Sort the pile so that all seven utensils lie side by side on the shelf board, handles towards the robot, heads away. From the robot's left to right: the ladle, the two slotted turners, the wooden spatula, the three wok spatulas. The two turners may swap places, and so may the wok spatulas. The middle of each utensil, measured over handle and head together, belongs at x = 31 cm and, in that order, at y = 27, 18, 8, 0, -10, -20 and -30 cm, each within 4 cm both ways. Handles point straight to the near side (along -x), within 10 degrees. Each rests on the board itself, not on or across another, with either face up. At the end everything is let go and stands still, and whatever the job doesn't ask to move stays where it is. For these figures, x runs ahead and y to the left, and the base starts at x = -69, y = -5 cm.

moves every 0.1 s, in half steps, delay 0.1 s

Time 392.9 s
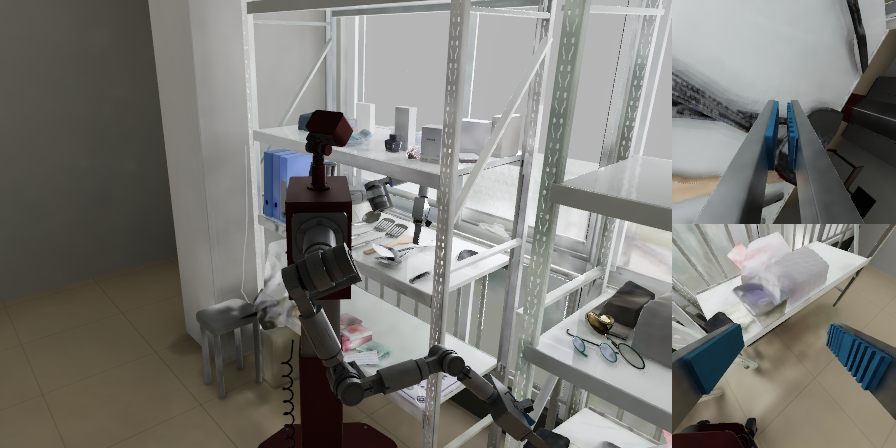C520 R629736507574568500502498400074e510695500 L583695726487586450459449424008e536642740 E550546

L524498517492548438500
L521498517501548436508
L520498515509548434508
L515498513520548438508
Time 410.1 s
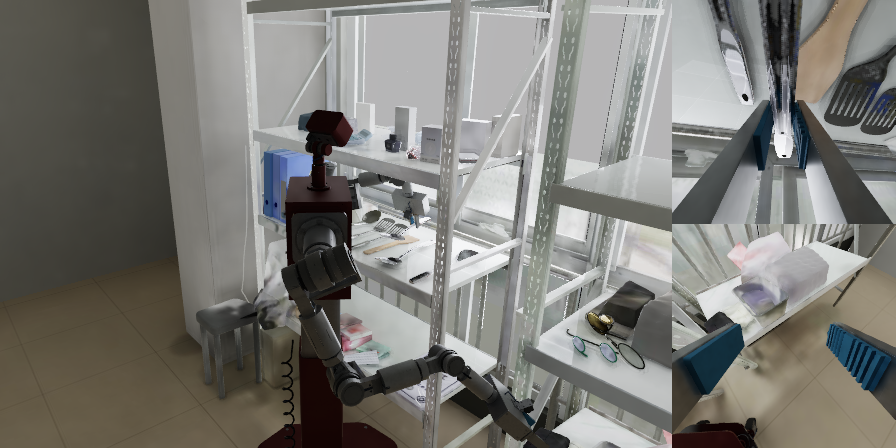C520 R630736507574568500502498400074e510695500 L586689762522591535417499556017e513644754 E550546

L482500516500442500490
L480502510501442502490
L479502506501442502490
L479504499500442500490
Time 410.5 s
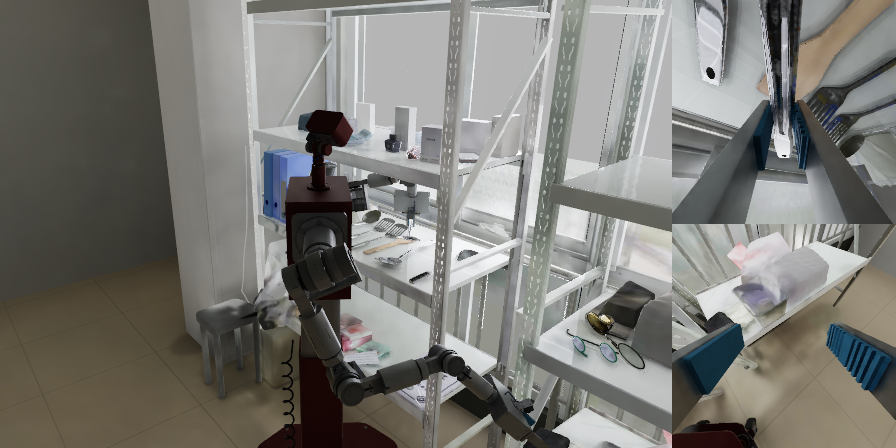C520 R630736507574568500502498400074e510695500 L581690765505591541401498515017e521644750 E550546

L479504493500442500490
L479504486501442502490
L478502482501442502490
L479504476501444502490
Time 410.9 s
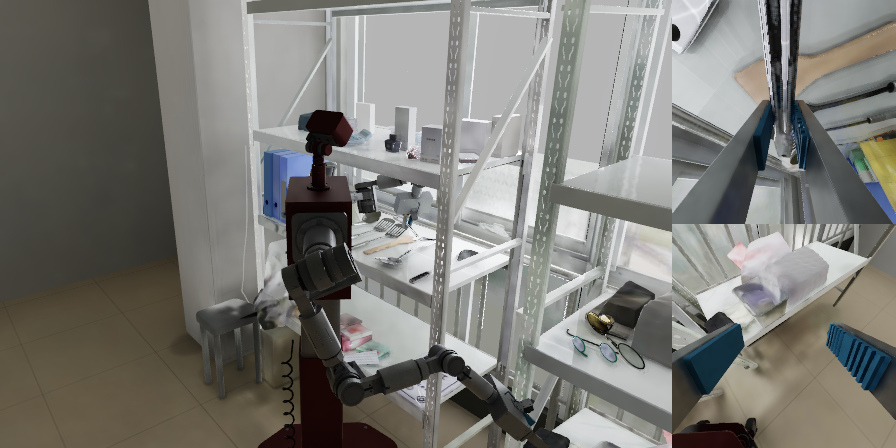C520 R630736507574568500502498400074e510695500 L576690763486591539404498470017e529644745 E550546

L478504472503444500490
L479504466504444502490
L480504462502444503490
L486504455503444500490
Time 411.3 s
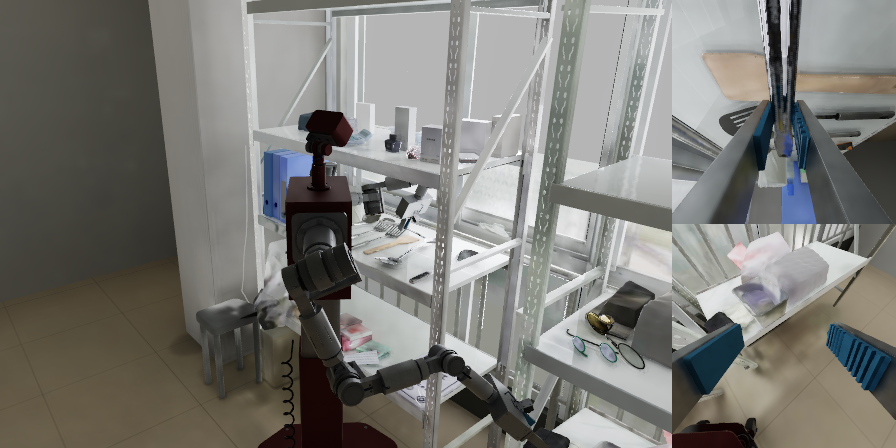C520 R630736507574568500502498400074e510695500 L571691757469590532426498433017e536644739 E550546

L487504451503444500490
L492506448504446502490
L496506442504446502490
L502506438503448500490
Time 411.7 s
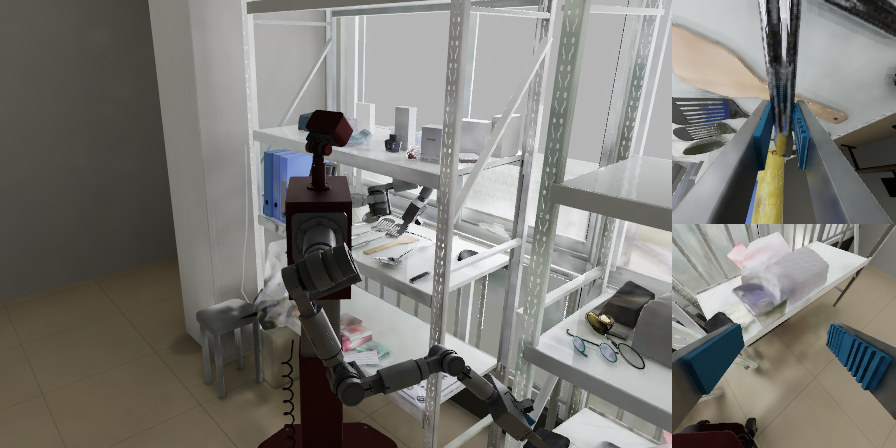C520 R630736507574568500502498400074e510695500 L569692747458589519461501408017e542644733 E550546

L507504434503448500490
L510504431503448500490
L513504429502450499490
L516504426502450499490
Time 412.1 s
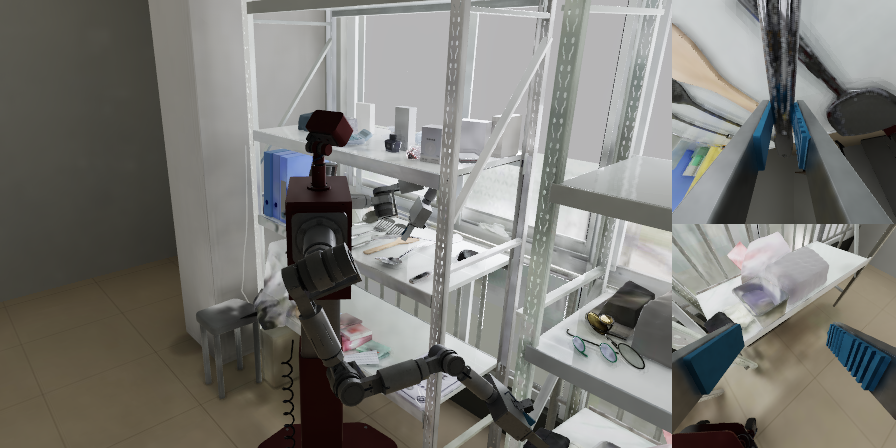C520 R630736507574568500502498400074e510695500 L570693733453588503500503400017e546644726 E550546

L519504424502452499490
L520502421500452497490e505502494
L520500418498452497490e497506500
L517506421496456495490
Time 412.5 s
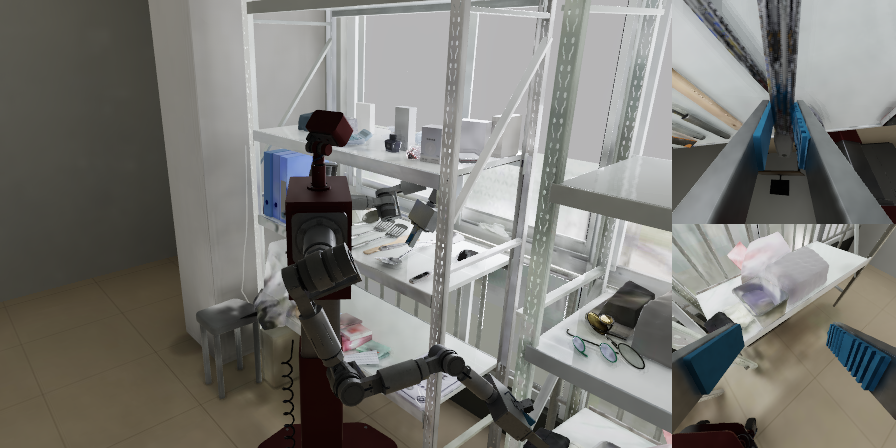C520 R630736507574568500502498400074e510695500 L574694716457589486537504407017e548646723 E550546

L517512421498458494490
L512534440499470496490
L508554455498480494490
L503558478500488497490
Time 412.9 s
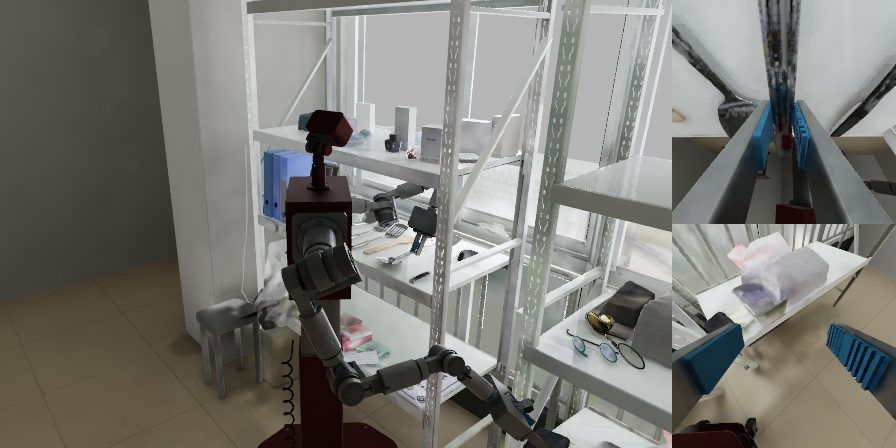C520 R630736507574568500502498400074e510695500 L578698702466590475560501420017e546651722 E550546

L501552492
L500528497
L499508498e496500508
Le496496508
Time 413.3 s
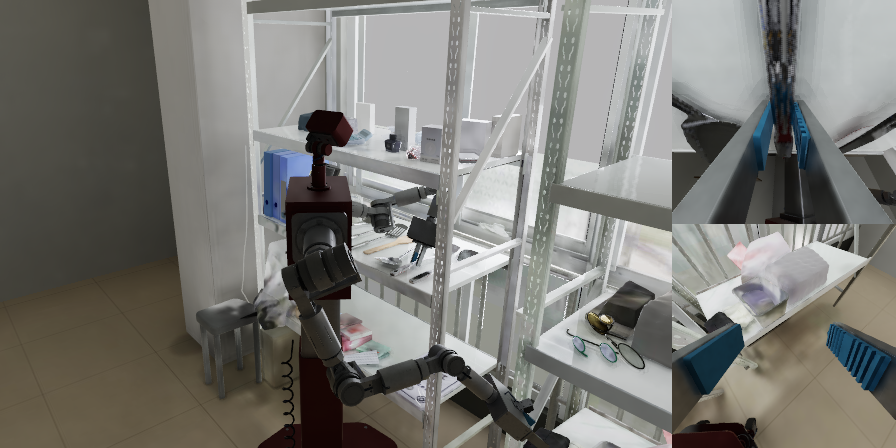C520 R630736507574568500502498400074e510695500 L578706700467591473563500423017e543656722 E550546

hold
hold
hold
L500500500500500500514
L500500500500500500513
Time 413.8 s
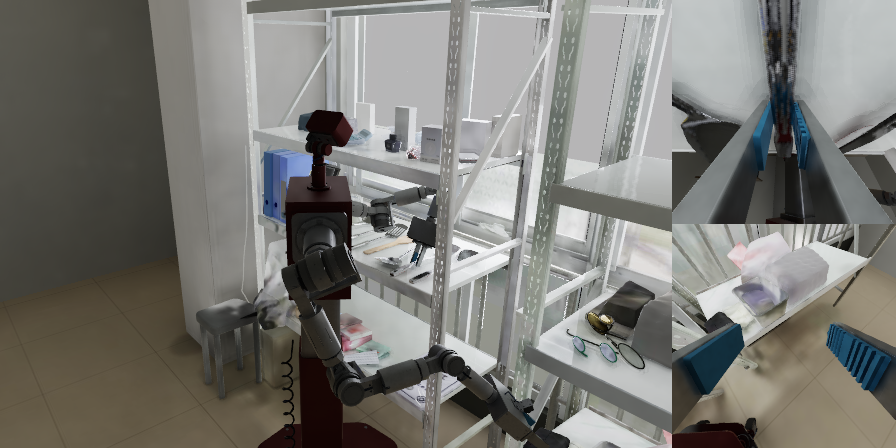C520 R630736507574568500502498400074e510695500 L578706700467591473563500422020e543656723 E550546

L500500500500500500506
hold
hold
hold
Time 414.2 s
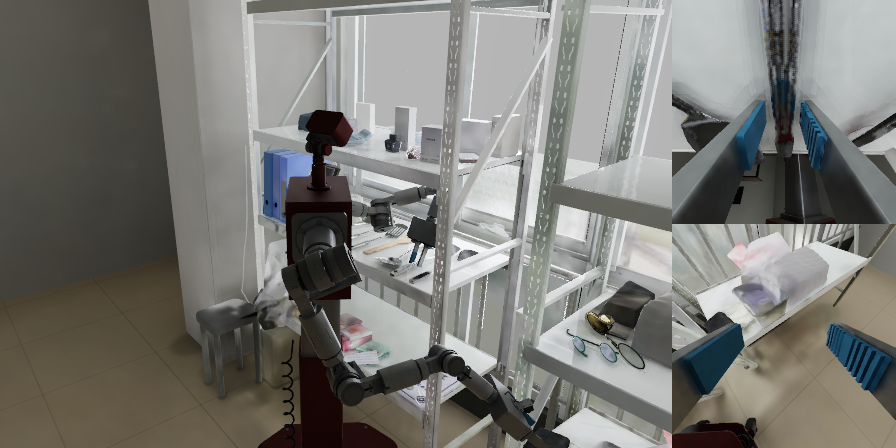C520 R630736507574568500502498400074e510695500 L578706700467591473563500422030e543655723 E550546

L502474509495514494500
L504446518491528489500
L509450534485546481500
L514466547480560475500
L517486555481562472500
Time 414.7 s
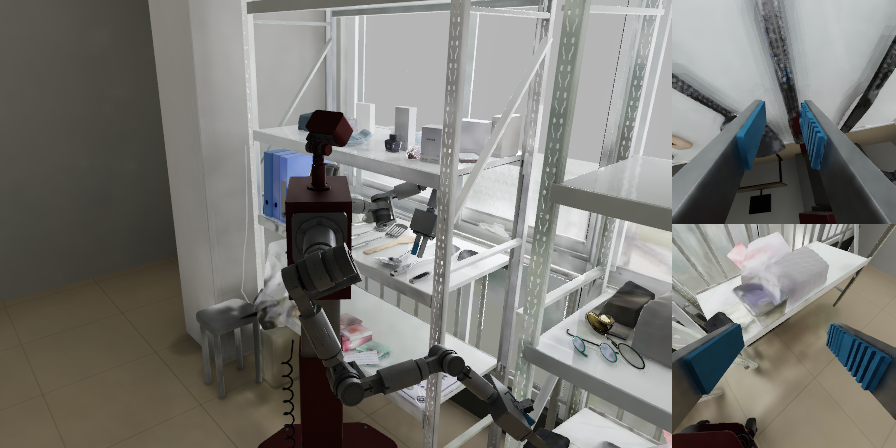C520 R630736507574568500502498400074e510695500 L579698705470592474539487409030e544651726 E550546

L519500554481562469500
L522506554486560465500
L525508554489558460500
L527506550494558457500
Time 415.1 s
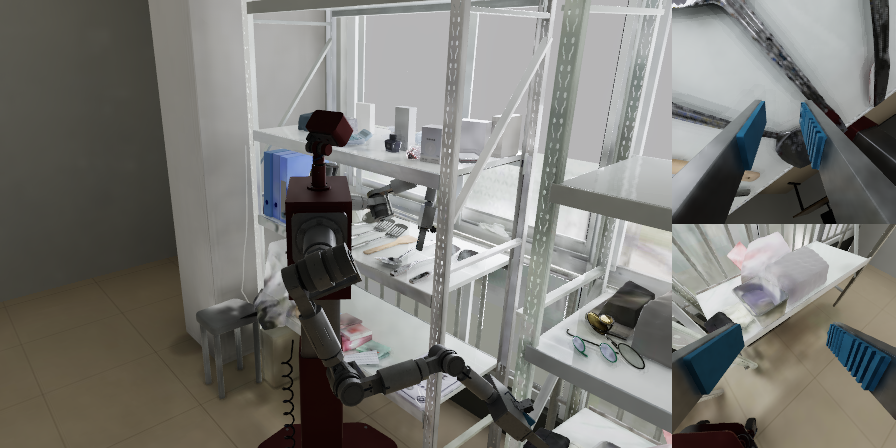C520 R630736507574568500502498400074e510695500 L584697716482595474487471405030e540649733 E550546

L527504547498558456500
L526502546508560455500
L522500544514560456500
L516498536522560463500
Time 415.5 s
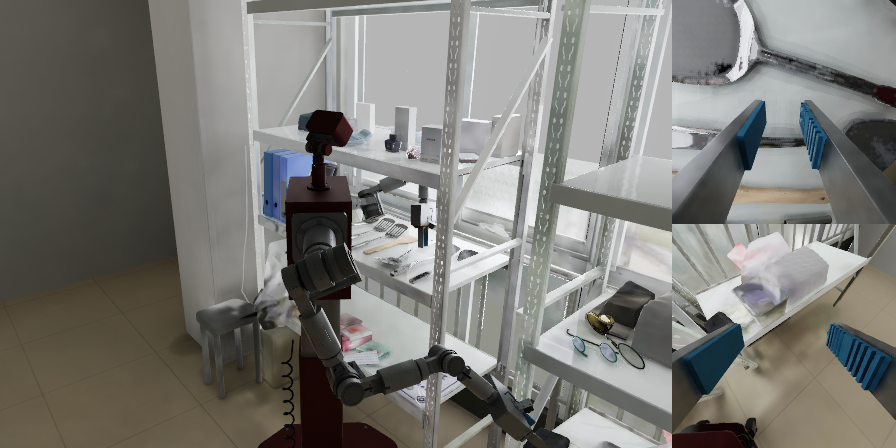C520 R629736507574568500502498400074e510695500 L590698726503598480438486423030e531651741 E550546

L510496533531562465500
L501494524540562474500
L494492522546562481500
L490490516547564491500
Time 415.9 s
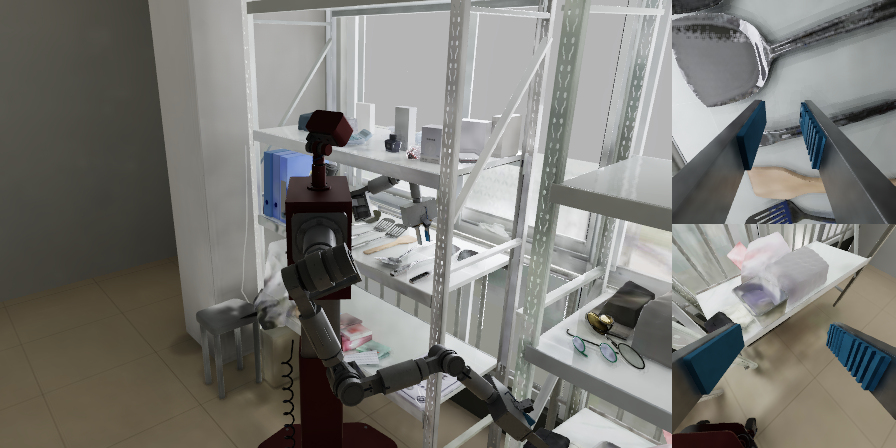C520 R630736507574568500502498400074e510695500 L591696732521598499410519461030e522653746 E550546

L484490512550564499500
L480488510546566507500
L479486509543566512500
L479484509537568514500
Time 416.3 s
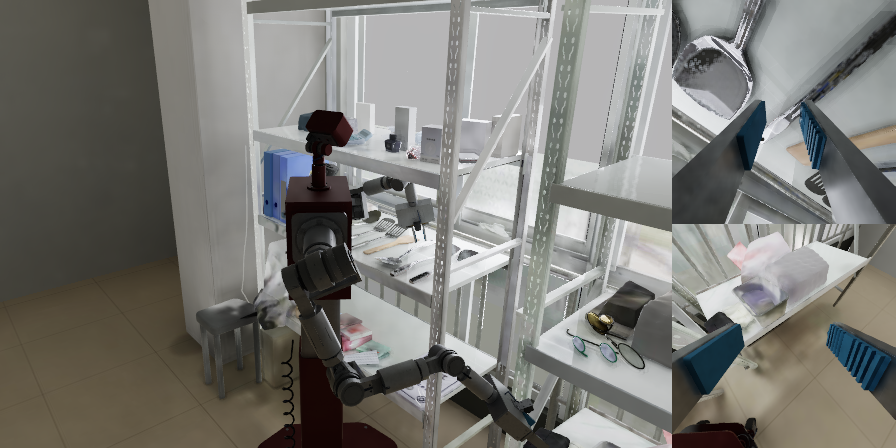C520 R630736507574568500502498400074e510695500 L588694734525595520404522517030e520652748 E550546

L478484507533570520500
L485488509525556516500
L493494511519544511500
L498496507509522505500
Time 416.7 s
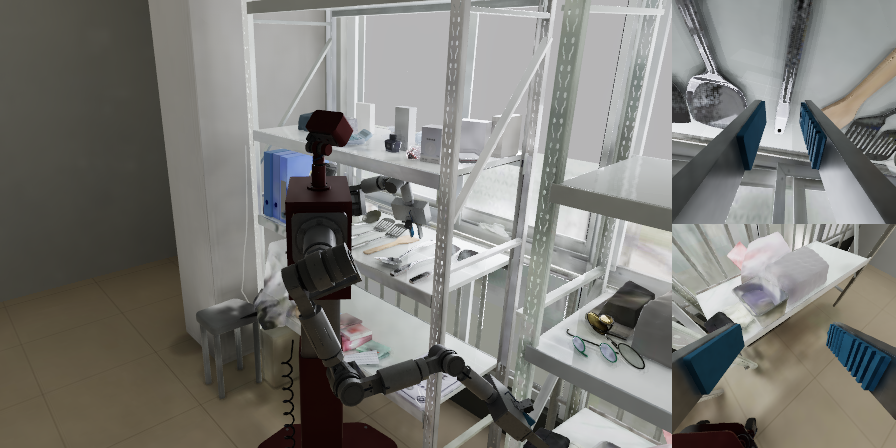C520 R630736507574568500502498400074e510695500 L584691736527592529421503562030e520648750 E550546

hold
hold
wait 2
L505510506498502501500
L509520511497504502500
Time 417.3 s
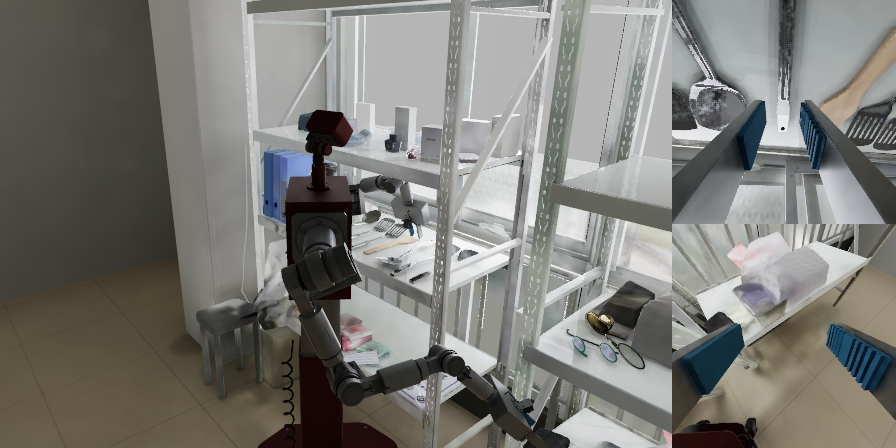C520 R630736507574568500502498400074e510695500 L585691737528591530426501567030e519648750 E550546

L510528513
L511536511497502502500
L510540510498504504500
L506542508498502504500
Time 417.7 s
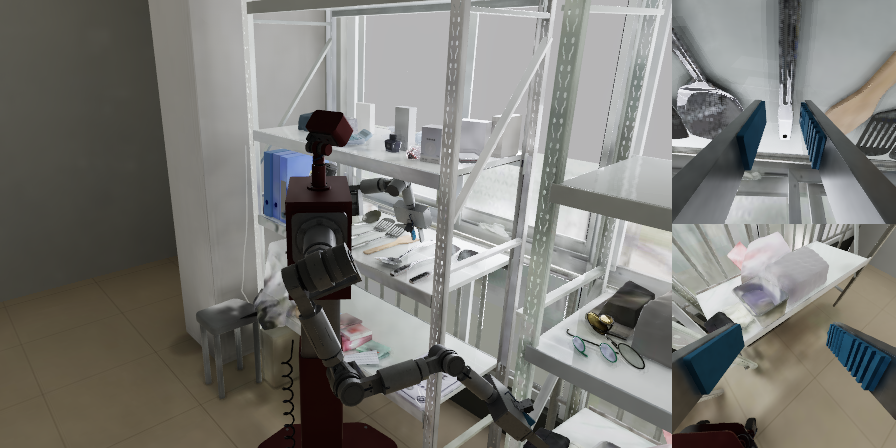C520 R630736507574568500502498400074e510695500 L587697739527593527427501568030e517649751 E550546

L504536505
L502530503
L501522502
L498514501
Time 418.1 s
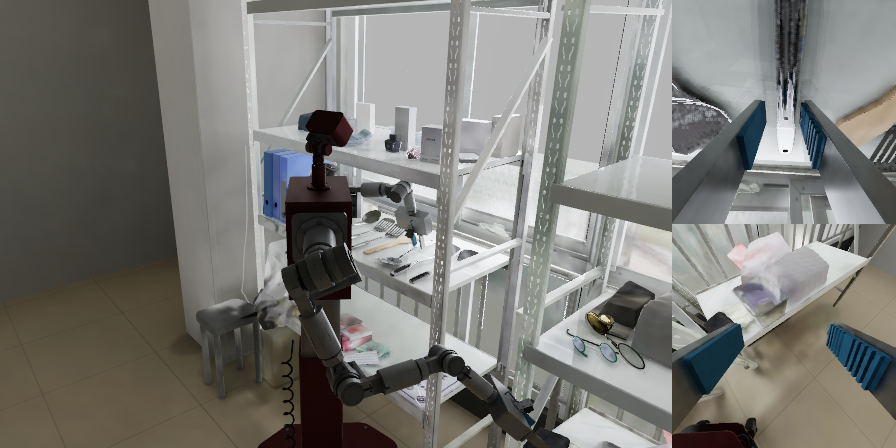C520 R630736507574568500502498400074e510695500 L588704740525593526427501569030e516650751 E550546

L500506500
hold
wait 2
L498502501497502500500
L500504503
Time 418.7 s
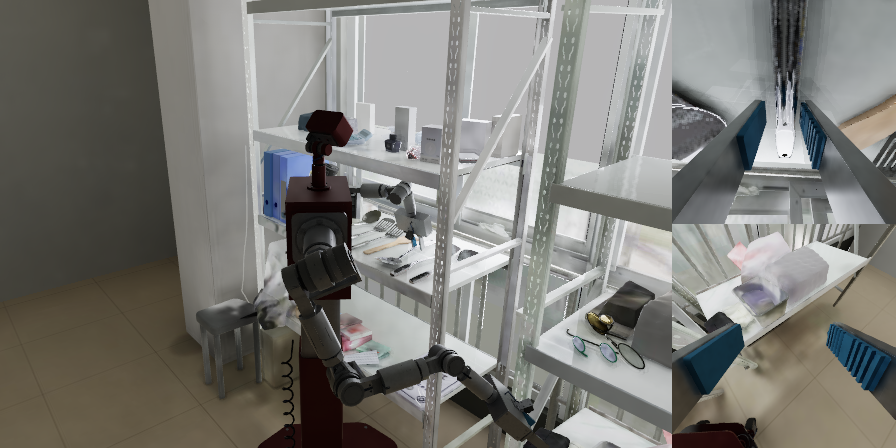C520 R630736507574568500502498400074e510695500 L588705740525593526428501569030e515651751 E550546

L500506503
L500506500
L499506498
L499506498
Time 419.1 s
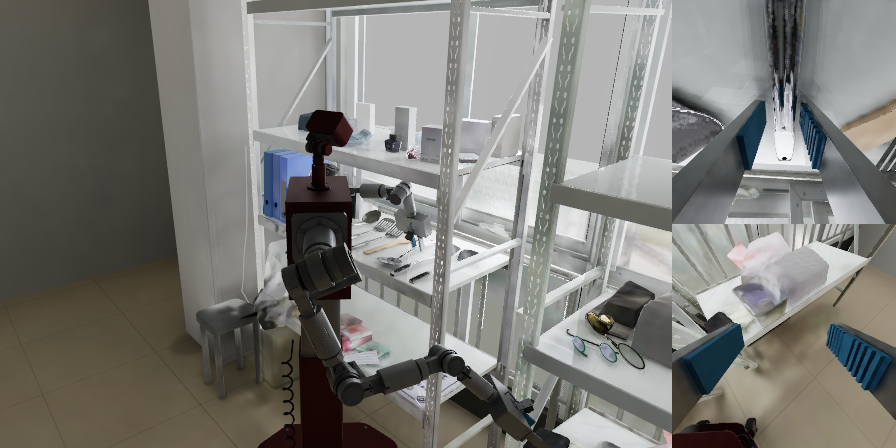C520 R630736507574568500502498400074e510695500 L587707740525593525428501569030e514651751 E550546

L500502500
hold
hold
hold
L500500500500500500470
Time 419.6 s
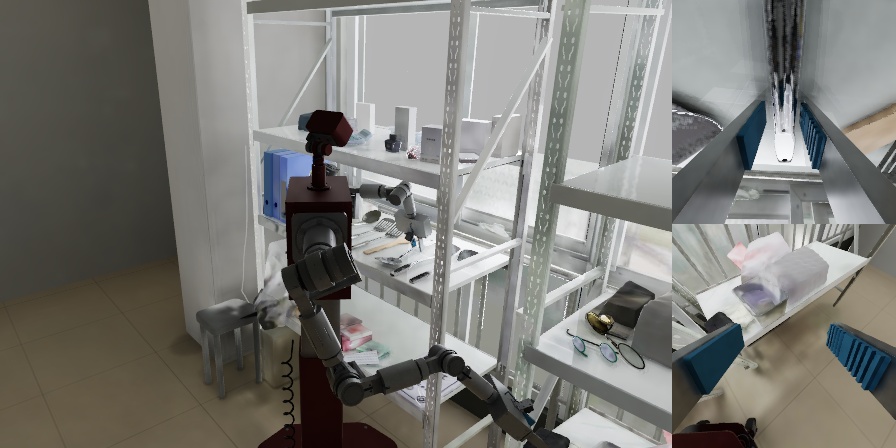C520 R630736507574568500502498400074e510695500 L587707740525593525428501569030e514651751 E550546

L500500500500500500470
L500500500500500500484
L500502500500500500484
L500502500500500500484
L500494500
L500486500
L500474500
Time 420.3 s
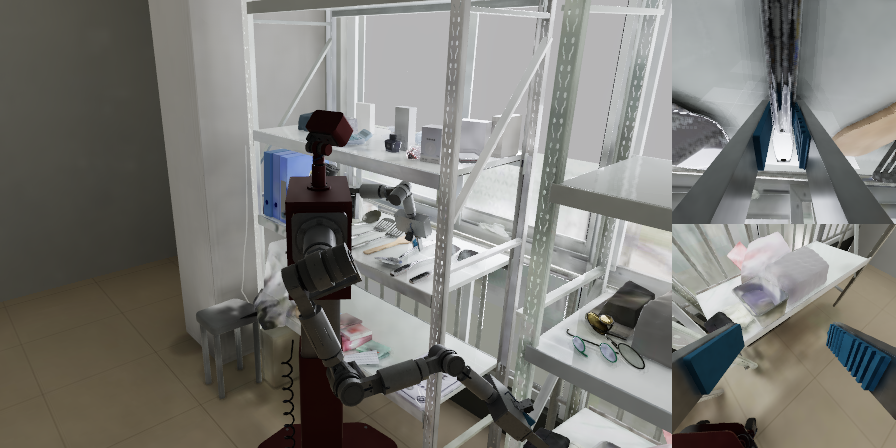C520 R630736507574568500502498400074e510695500 L587707740525593525428501569018e514651751 E550546

L502462499
L503452500
L501446502
L500450500
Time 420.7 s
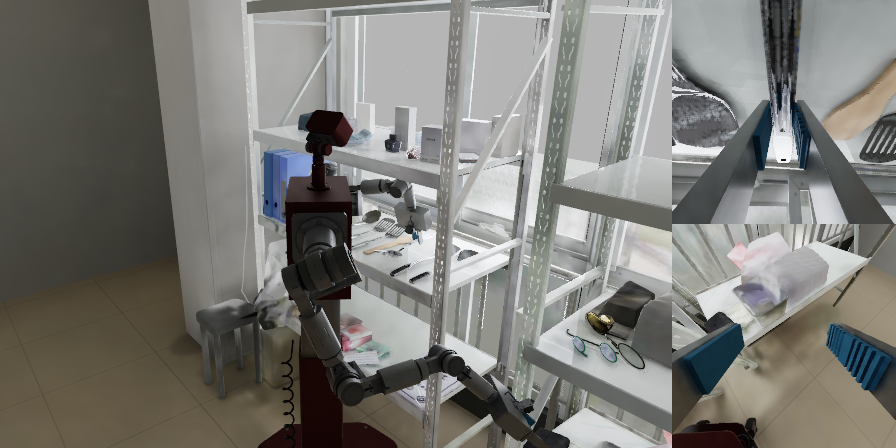C520 R630736507574568500502498400074e510695500 L587698741525593526427500569018e516648751 E550546

L502458499
L502478499
L500494500
hold
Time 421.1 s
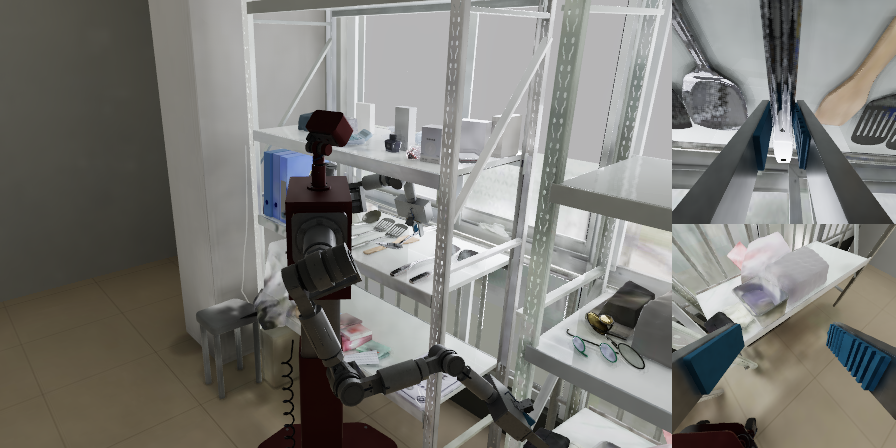C520 R630736507574568500502498400074e510695500 L587691741525593526428501569018e519646751 E550546

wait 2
L503498513503486498490
L504494525506470495490
L504492525506454495490
L503492523505442496490
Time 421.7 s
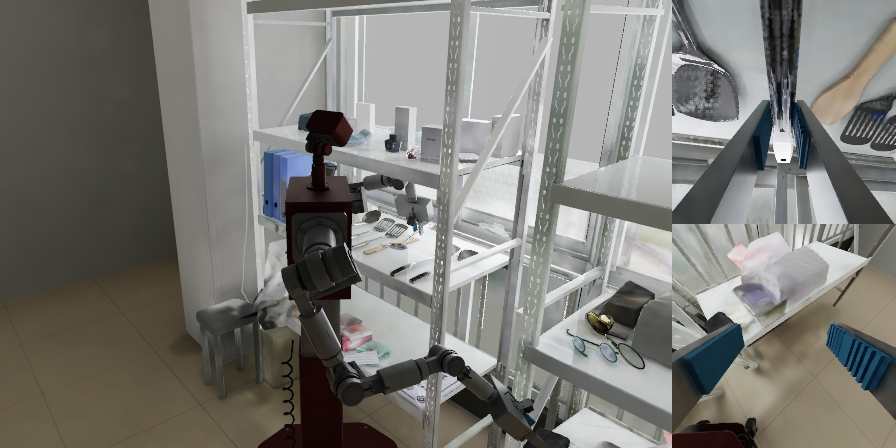C520 R630736507574568500502498400074e510695500 L587690744523592531418501557018e521646749 E550546

L504496522503438498490
L506498521502438499490
L505500519499438498490
L505502519499436498490
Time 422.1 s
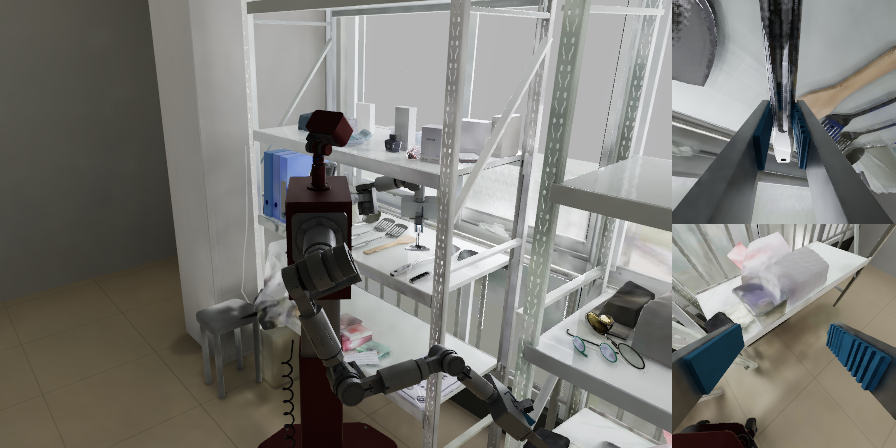C520 R630736507574568500502498400074e510695500 L588690749507592539401502513018e531645743 E550546

L501504514497436500490
L497502510497438500490
L492504503497438500490
L487504500496436501490
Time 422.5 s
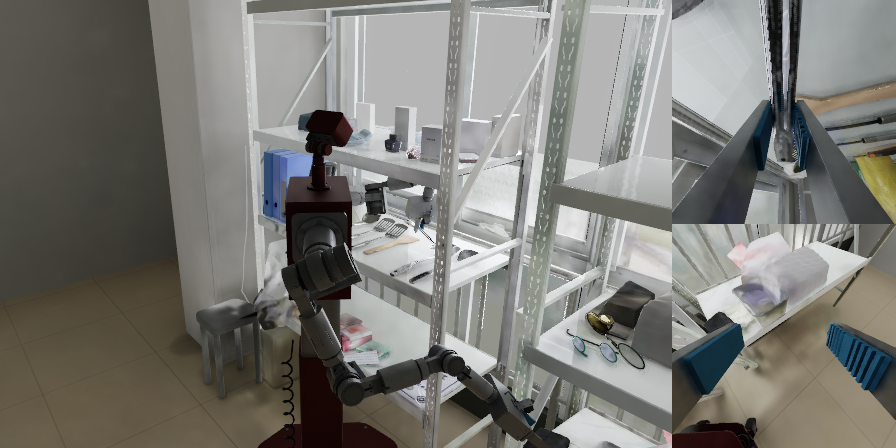C520 R630736507574568500502498400074e510695500 L588691752488592536406502465018e539643736 E550546

L482504494496436501490
L479506489496438501490
L476506486497438502490
L473506485497438502490
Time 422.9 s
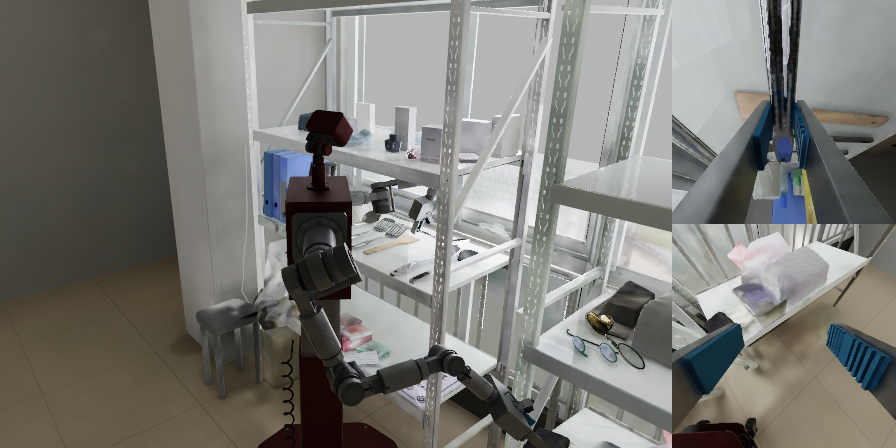C520 R630736507574568500502498400074e510695500 L583692751472593525433500425018e544640731 E550546

L472506481498438501490
L473508478500438503490
L474508477498440504490
L474508477498440504490
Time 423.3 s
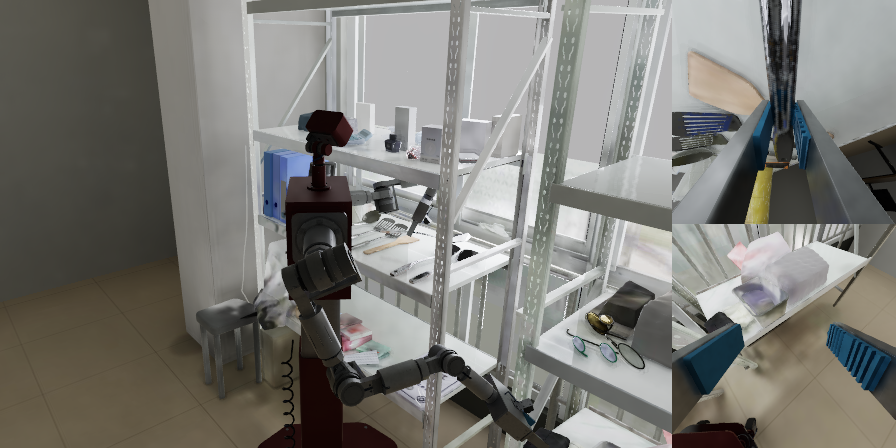C520 R630736507574568500502498400074e510695500 L578694747463592508475498403018e546639729 E550546

L475508471500438503490
L474506467500440503490
L472504461501444502490
L471502457502444499490
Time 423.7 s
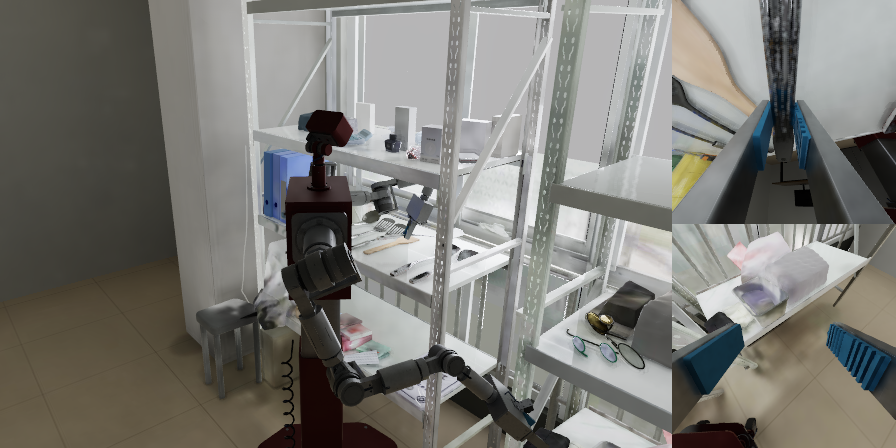C520 R630736507574568500502498400074e510695500 L573694740462592490521499402018e543642732 E550546

L468504449502450499490
L464504444503458498490
L468526446502466496490
L472546451504472495490e445552520
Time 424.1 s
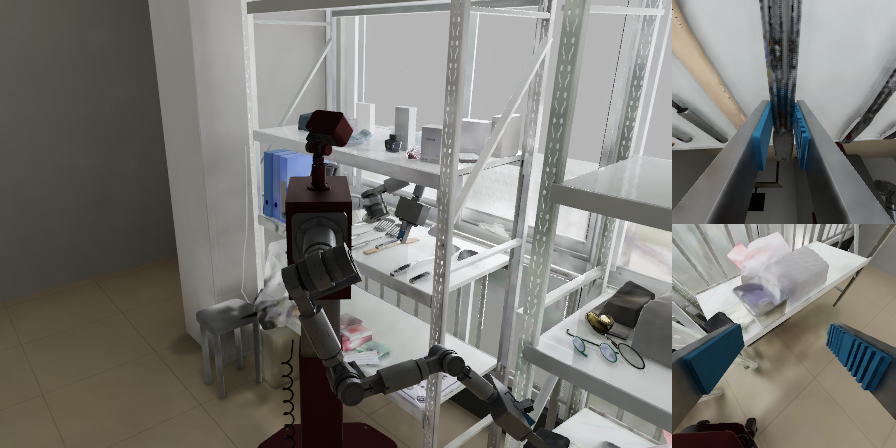C520 R630736507574568500502498400074e510695500 L565697727470593479557500418018e533653737 E550546

L481552469502484496490e455532517
L490552487
L498530497
L500508500
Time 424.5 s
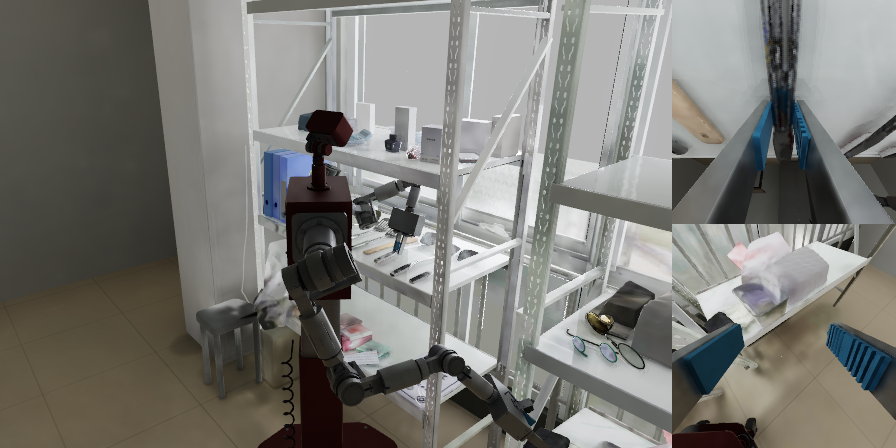C520 R630736507574568500502498400074e510695500 L563705723473593477563499422018e526659739 E550546

hold
hold
hold
L500502500500500500519
L500500500500500500519
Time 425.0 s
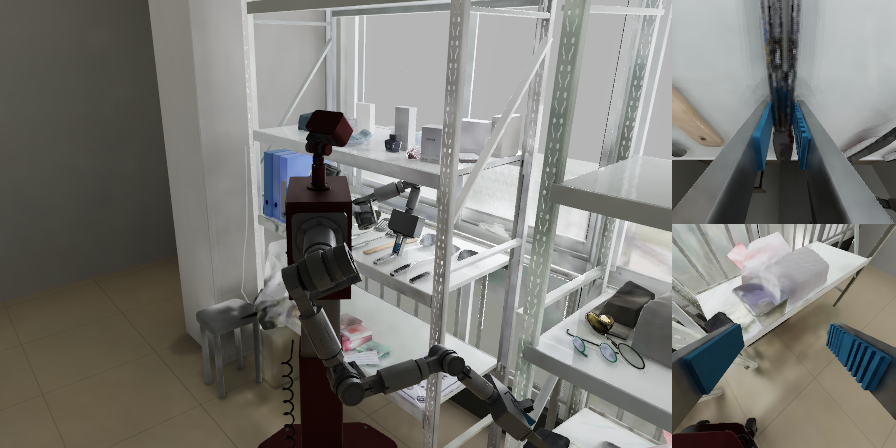C520 R630736507574568500502498400074e510695500 L563706723473593477563499422021e526660739 E550546

L500500500500500500510
hold
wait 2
L497482500
L497464500
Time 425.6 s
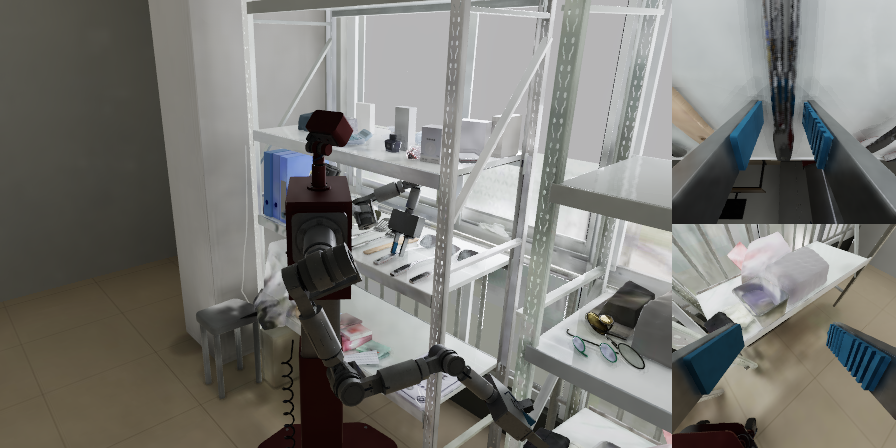C520 R630736507574568500502498400074e510695500 L563705723473593477563499422036e526660739 E550546

L480462488493504498500
L462464477486506495500
L453478468482508494516e452504533
L450492463481510492516e441506536
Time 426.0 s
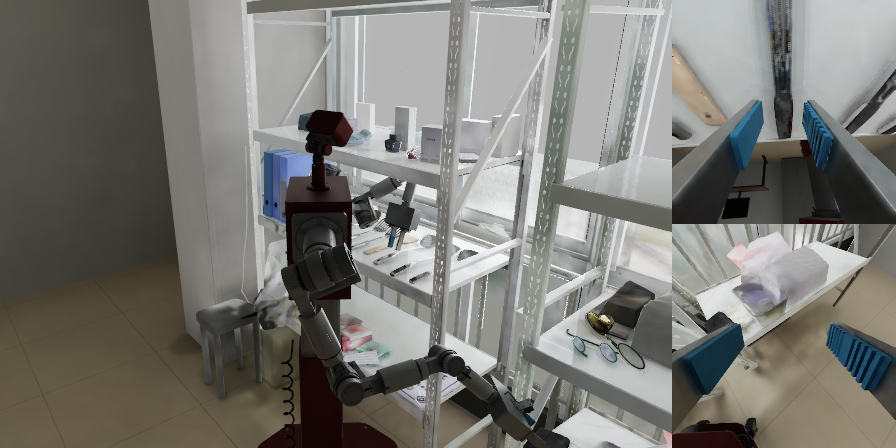C520 R629736507574568500502498400074e510695500 L558698719475593472560492420041e524659741 E550546

L459498466485508494517
L472500471488506494512
L488500484495502497500
L498500497
